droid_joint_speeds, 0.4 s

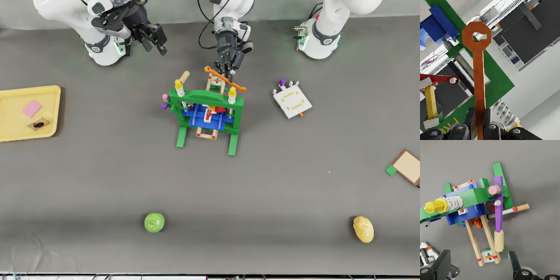R joints 26 -28 19 -131 15 120 70, 311 -153 420, 15 27 -95, -48 -82 -31, 60. L joints -59 10 -21 -137 96 95 72, 339 75 286, 100 3 -8, 3 80 60, 10. Camera 827 39 1061, -32 -4 -95, 0 100 -4

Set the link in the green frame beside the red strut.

[0.00, 0.00, 0.00, 0.00, 0.00, 0.00, 0.00, 0.29, 0.00, 0.07, 0.01, 0.04, 0.31, 0.06, 0.23, 1.00]
